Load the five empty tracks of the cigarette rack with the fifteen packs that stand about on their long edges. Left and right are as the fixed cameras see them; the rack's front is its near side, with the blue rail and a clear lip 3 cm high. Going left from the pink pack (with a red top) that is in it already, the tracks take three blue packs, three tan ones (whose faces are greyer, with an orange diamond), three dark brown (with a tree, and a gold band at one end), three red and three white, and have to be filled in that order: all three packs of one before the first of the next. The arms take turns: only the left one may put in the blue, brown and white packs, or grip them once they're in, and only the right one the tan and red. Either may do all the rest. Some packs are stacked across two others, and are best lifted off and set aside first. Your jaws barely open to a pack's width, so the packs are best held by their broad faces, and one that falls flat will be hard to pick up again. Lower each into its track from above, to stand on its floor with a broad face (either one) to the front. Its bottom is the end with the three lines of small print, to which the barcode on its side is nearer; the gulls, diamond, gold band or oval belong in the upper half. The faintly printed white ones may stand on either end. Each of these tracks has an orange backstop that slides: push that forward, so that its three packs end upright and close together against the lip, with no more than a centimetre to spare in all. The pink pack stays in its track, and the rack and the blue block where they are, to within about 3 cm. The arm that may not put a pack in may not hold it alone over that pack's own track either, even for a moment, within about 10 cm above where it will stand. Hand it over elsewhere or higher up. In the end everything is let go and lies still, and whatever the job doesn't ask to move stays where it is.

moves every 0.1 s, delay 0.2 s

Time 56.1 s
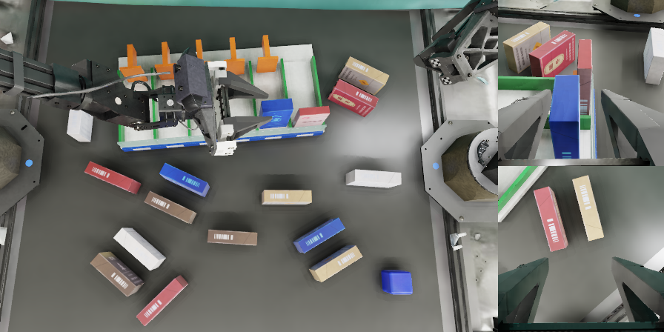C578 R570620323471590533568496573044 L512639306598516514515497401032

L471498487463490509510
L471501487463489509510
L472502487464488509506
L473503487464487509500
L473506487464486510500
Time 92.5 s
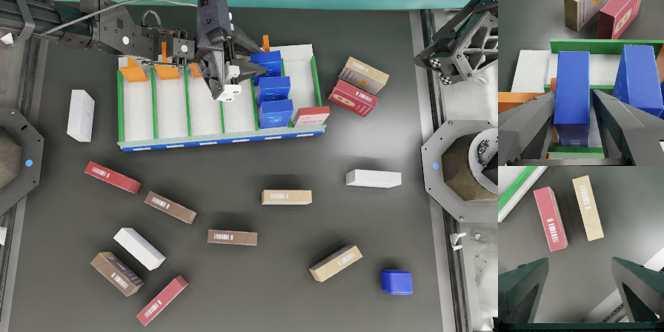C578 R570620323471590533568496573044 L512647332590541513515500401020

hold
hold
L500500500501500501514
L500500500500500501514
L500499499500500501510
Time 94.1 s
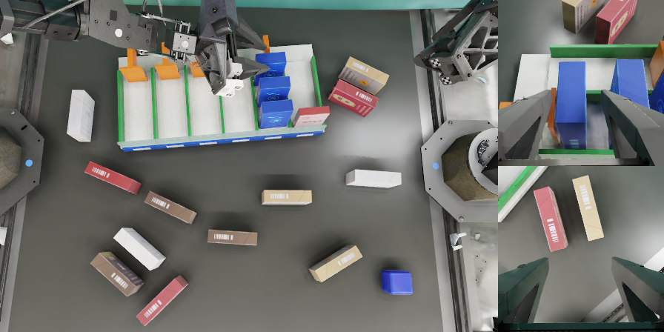C578 R570620323471590533568496573044 L511640331588545514514502401032

L496495518511490511500
L501498524512487516500
L502498517507490511500
L501499508503495506500
L501503502
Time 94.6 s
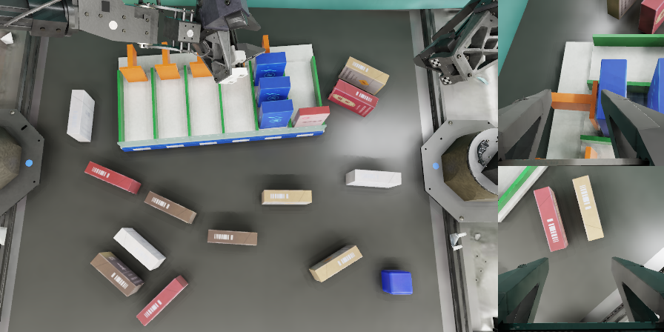C578 R570620323471590533568496573044 L508636339578555532526518405032

L501503501
L502503500
L501503500
L501502500
hold
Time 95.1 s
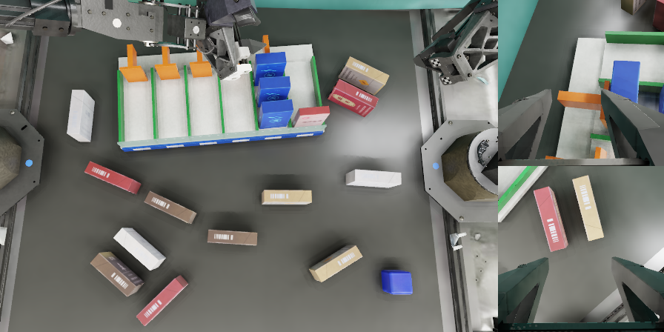C578 R570620323471590533568496573044 L508636340575556535528520406032

hold
hold
hold
L501499503500499502500
L501500505501498504500
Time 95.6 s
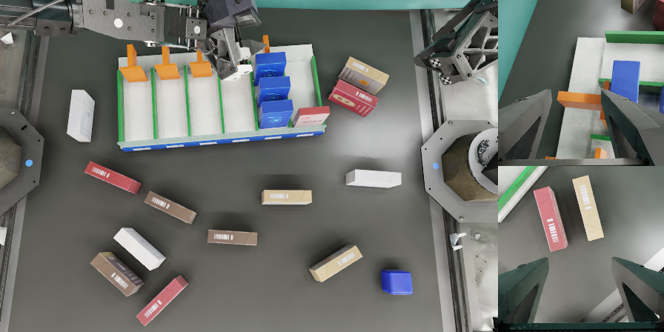C578 R570620323471590533568496573044 L508637340575557535528520406032

L502497509501496507500
L502493512502494509500
L502491518499492514500
L503490522498492518500
L503499524491496521500
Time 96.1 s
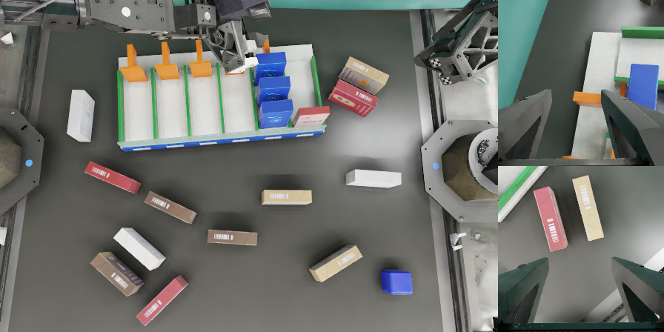C578 R570620323471590533568496573044 L509635344567563540530527408032

L502506526485499522500
L500519526480502520500
L499525525479504517500
L499530519480506512500
L499531513483507508500
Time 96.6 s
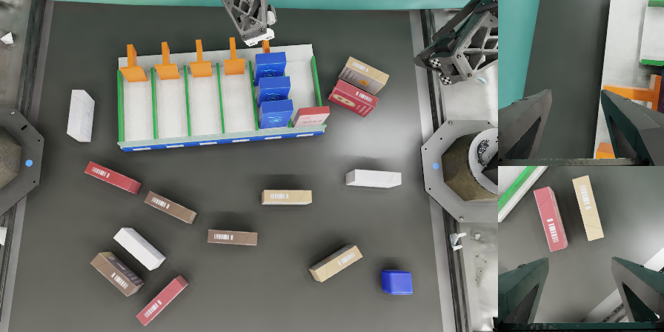C578 R570620323471590533568496573044 L510638354542586528521521404032

L500528510488505504500
L500527507491503502500
L500519505495501500500
L500513504
L500504503
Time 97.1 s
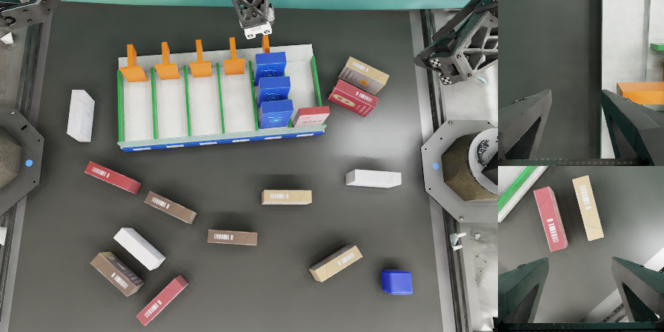C578 R570620323471590533568496573044 L510654358533594506511502401032

L499500503
L498497499
L498498495
L499498486
L500495480
